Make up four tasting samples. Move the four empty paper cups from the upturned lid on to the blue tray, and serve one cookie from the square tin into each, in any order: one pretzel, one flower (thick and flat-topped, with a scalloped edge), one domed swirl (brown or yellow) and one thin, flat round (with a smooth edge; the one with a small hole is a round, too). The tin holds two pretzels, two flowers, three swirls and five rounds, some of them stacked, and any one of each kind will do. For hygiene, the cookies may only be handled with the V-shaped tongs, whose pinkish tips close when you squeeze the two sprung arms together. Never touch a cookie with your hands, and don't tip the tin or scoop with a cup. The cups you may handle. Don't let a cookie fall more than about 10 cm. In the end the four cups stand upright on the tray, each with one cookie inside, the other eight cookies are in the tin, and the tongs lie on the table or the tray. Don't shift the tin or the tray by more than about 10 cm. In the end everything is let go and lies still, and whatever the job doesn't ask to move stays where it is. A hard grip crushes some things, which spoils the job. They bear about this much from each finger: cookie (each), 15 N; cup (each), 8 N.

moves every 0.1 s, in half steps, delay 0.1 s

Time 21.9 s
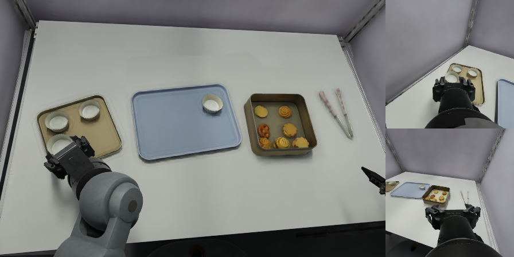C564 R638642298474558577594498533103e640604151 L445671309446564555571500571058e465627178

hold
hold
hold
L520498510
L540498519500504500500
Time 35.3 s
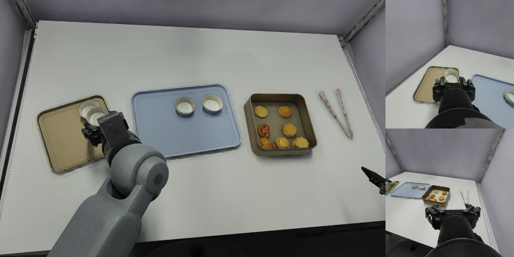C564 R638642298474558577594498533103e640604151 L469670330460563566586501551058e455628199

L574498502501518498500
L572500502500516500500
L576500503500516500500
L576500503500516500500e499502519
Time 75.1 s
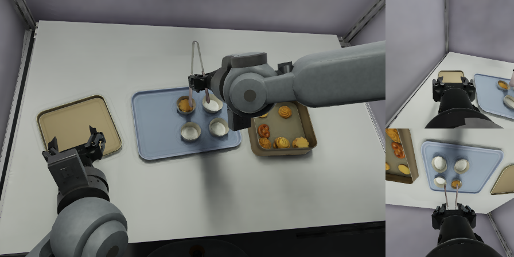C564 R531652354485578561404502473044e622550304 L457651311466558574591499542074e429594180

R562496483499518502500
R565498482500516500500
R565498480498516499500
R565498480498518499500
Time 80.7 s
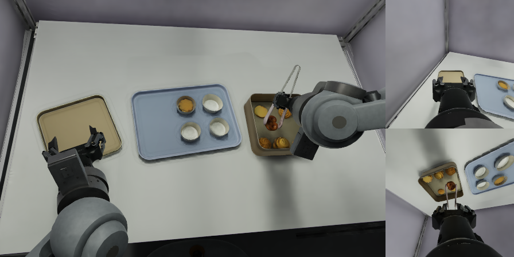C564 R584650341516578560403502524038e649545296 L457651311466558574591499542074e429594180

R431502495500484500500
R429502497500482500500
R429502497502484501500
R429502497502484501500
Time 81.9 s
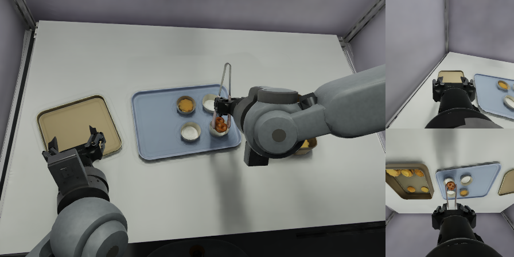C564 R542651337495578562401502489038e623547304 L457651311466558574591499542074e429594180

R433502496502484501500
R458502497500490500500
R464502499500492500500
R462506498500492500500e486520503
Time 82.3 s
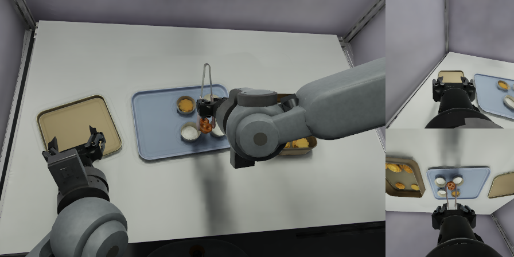C564 R532651336490578562402502481038e617548304 L457651311466558574591499542074e429594180

R465506497499492502500e489524502
R477512498
R481514499500496500500
R484514498
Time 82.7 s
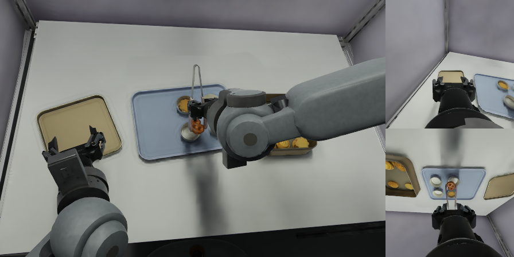C564 R526653336486578561403501477038e615551305 L457651311466558574591499542074e429594180

R489512500500496500500
R493508502
R497510501
R497512501e498520499
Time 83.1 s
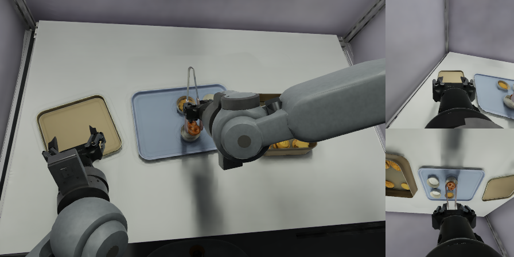C564 R525655336485578560403501476038e614553305 L457651311466558574591499542074e429594180

R498514499e498520499
R498512499
R499508502
R499504502
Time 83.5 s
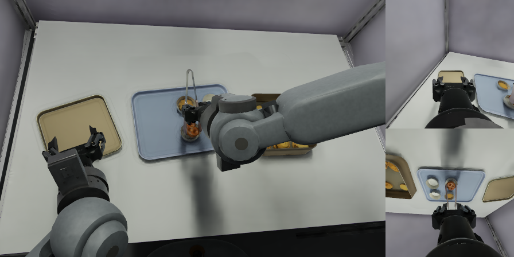C564 R524657335485579560403501475038e614555305 L457651311466558574591499542074e429594180

hold
hold
hold
R500502500502500501514
R500502500502500501509
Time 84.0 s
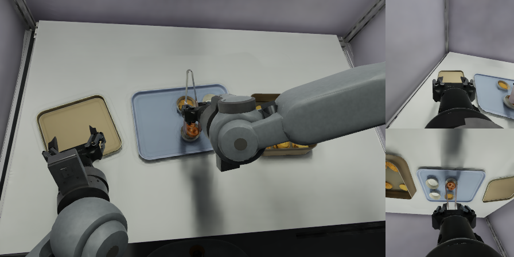C564 R524657336485578561403501476041e613555305 L457651311466558574591499542074e429594180

R501502498501500498505
hold
hold
hold
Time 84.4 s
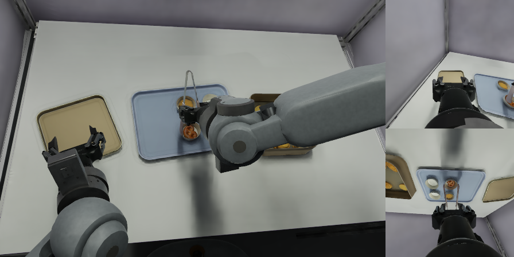C564 R524657335486578561403501475049e613555305 L457651311466558574591499542074e429594180

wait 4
R515486506502504501500
R531472509504506501500
R546466513506508502500
R554468514507510503500
R560480516507510503500
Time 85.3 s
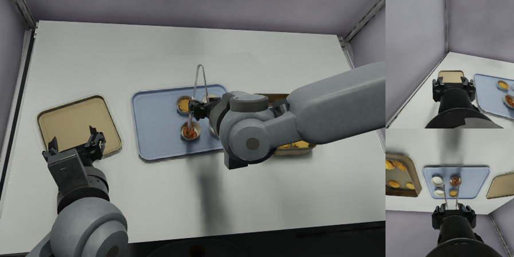C564 R533652339489575565402501482049e619552305 L457651311466558574591499542074e429594180

R564490518506510500500
R566496518506510500500
R566496518506510500500
R568498517506510500500
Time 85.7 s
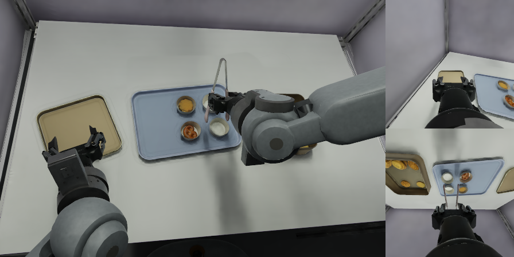C564 R546650343493572569401501489049e627550303 L457651311466558574591499542074e429594180

R566496518506508500500
R566496518506508500500
R566496518506510500500
R566498518506510500500
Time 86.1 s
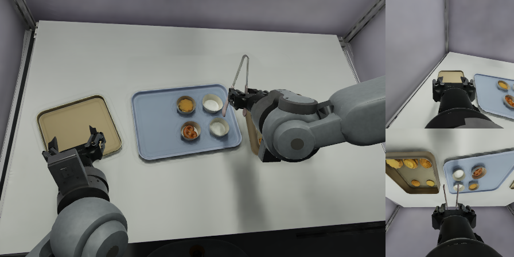C564 R557650347497569572400502495049e634548302 L457651311466558574591499542074e429594180

R566498518506510500500
R566498518506510500500
R562496517506510500500
R537498510504506501500
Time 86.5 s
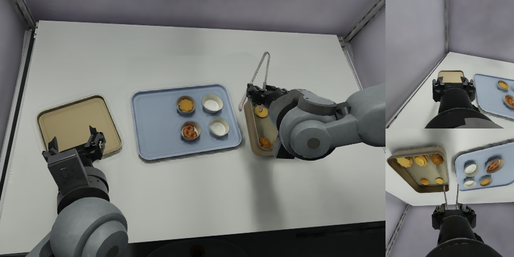C564 R572649351504565576400502503049e642548299 L457651311466558574591499542074e429594180

R531498508504504501500e530512490
R531498509504504500500e530514488
R532502506502506501500
R521498506502504501500
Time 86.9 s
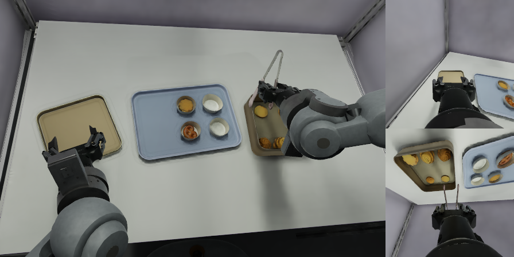C564 R579649353506563577400502507049e647549297 L457651311466558574591499542074e429594180

R519498505
R518498505502502501500
R516498504
R508498501e513512494
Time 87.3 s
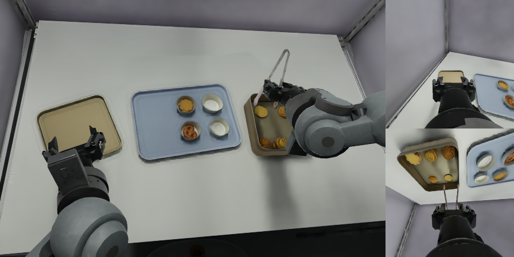C564 R582649354508563578400501509049e650549296 L457651311466558574591499542074e429594180

R506498500502502501500e513514494
R506500500
R507500503
R509498504502502501500
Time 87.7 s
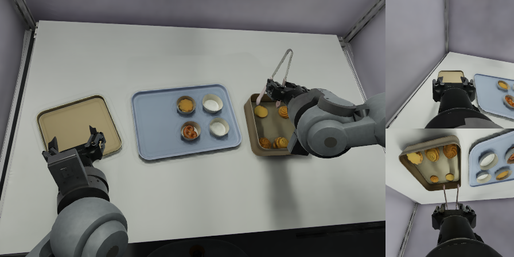C564 R584649355509562578401501510049e652551295 L457651311466558574591499542074e429594180

R507500503
hold
hold
hold
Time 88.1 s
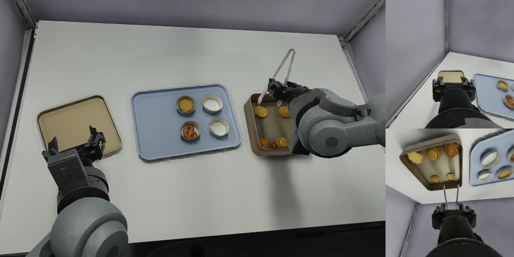C564 R585649355509561578401501511049e652552295 L457651311466558574591499542074e429594180

hold
R500522500
R500542500
R501558496
R501560498
R501550498
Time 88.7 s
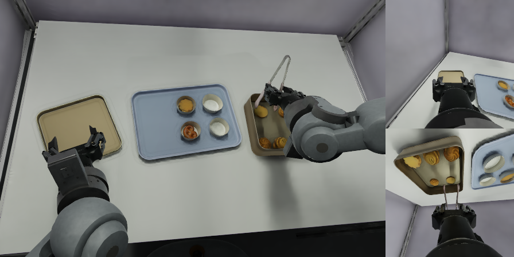C564 R585658355509561579401501511049e650556296 L457651311466558574591499542074e429594180

R500538500
R497518501500498500490
R498506499500500500490
R498498499500500500487
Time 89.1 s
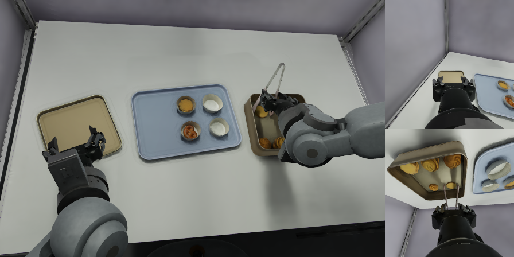C564 R585663355509561578401501511044e649560296 L457651311466558574591499542074e429594180

R498498499500500500490
R498500499500500500493
R498500499500500500493
R497498501500500500493
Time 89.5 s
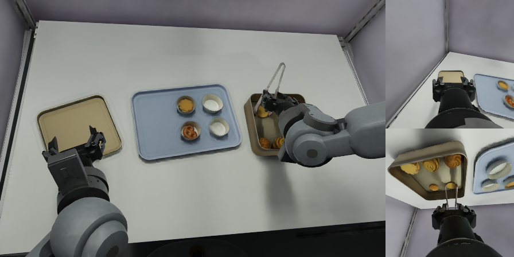C564 R585663355509561578401501511041e649559296 L457651311466558574591499542074e429594180

R497480501
R498462499
R498442499
R500436500
R500444500
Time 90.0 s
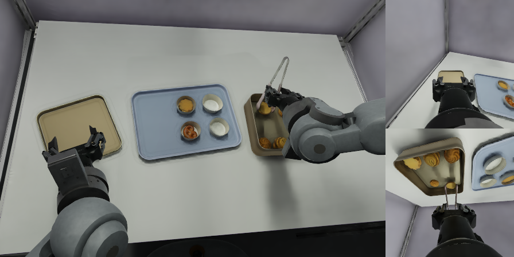C564 R585655355509562578401501511041e650555296 L457651311466558574591499542074e429594180

R498456499
R501478498
R500492500500498500504e508504497
R501502498500500500490
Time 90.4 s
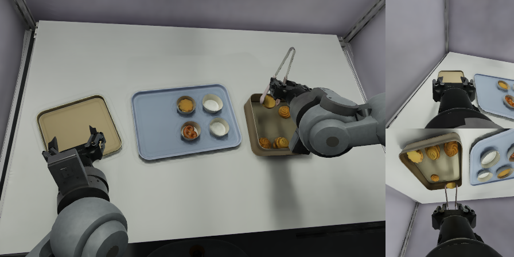C564 R585648355509561579401501510041e653551294 L457651311466558574591499542074e429594180

hold
R499500497500500500504
hold
hold
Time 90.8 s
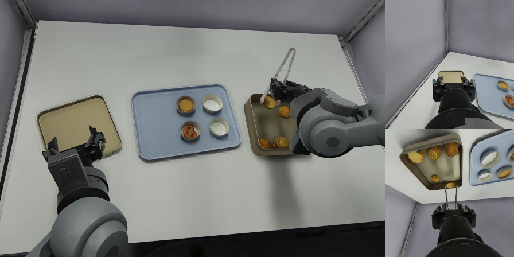C564 R585648355509561578401501511041e652551295 L457651311466558574591499542074e429594180

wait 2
R480500501
R459502502
R438502504
R434502505
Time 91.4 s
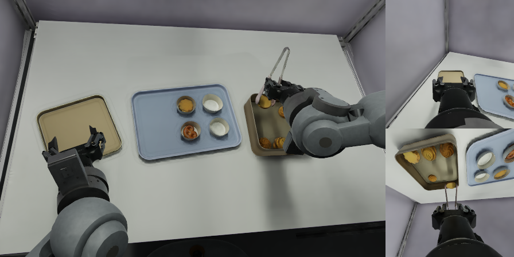C564 R580648355509561579401501510041e648552297 L457651311466558574591499542074e429594180

R430502505
R430502505
R431502506e429502522
R431502506e429500518
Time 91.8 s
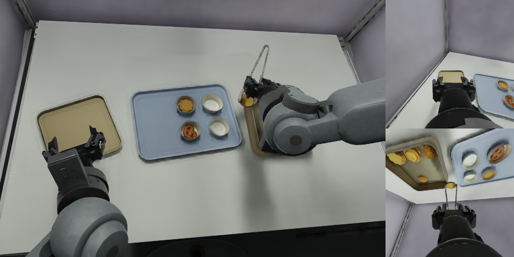C564 R565649355509562578401501510041e635555302 L457651311466558574591499542074e429594180

R433500509
R437500508
R460502504
R467506502
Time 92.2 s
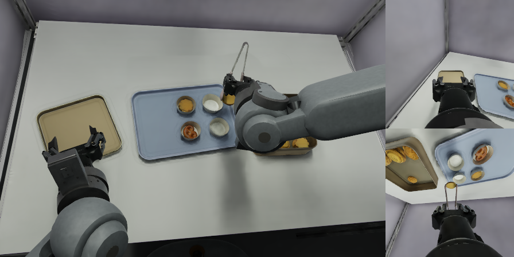C564 R553648356508561579400501510041e623556304 L457651311466558574591499542074e429594180

R469510503
R467508502
R478512502
R484516503
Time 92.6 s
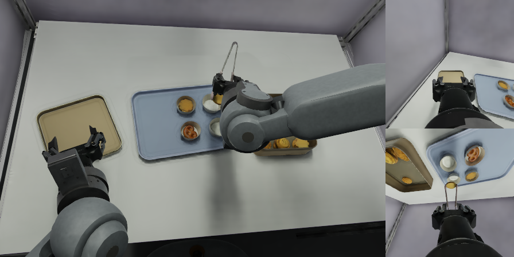C564 R548650357509561579401501510041e618558305 L457651311466558574591499542074e429594180

R487516501
R490512503
R495508502
R497508501
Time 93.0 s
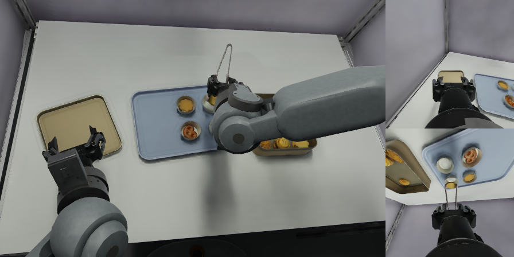C564 R545652357509561579401501510041e615560305 L457651311466558574591499542074e429594180

R497512501
R497514501
R499514502
R499510502
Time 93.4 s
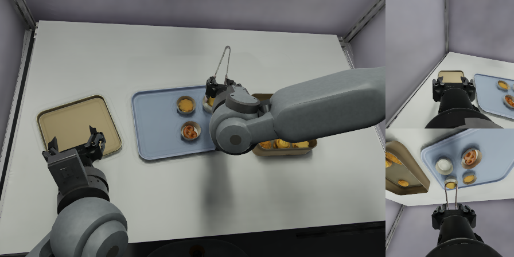C564 R545655357509561579401501510041e615561305 L457651311466558574591499542074e429594180

R500504500
hold
hold
hold
R500502500500500500514
